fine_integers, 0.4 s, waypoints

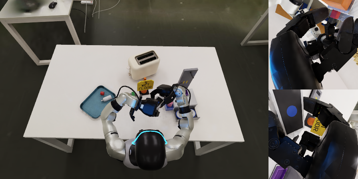R 287 -86 182, -47 26 -85, 47 88 1, 46, tips 3 56 133, 1 112 129, -40 45 61. L 239 -49 207, 45 -31 -84, 60 80 3, 32, tips -3 -67 131, -4 -105 134, -41 -42 56. Camera -120 48 1046, 50 1 -87, 1 -100 0
28739,-8572,18162,-6225,-25149,-1975,4591,288,5630,13273,70,11242,12854,-4021,4453,6092,23858,-4890,20714,8221,24452,-2087,3168,-316,-6712,13094,-389,-10483,13380,-4084,-4185,5573

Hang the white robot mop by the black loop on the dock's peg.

28768,-8581,18177,-6233,-25146,-1977,0,291,5649,13269,69,11246,12854,-4021,4453,6088,24597,-4506,20162,8117,24417,-1985,2797,-331,-6627,13110,-395,-10506,13385,-4084,-4186,5571
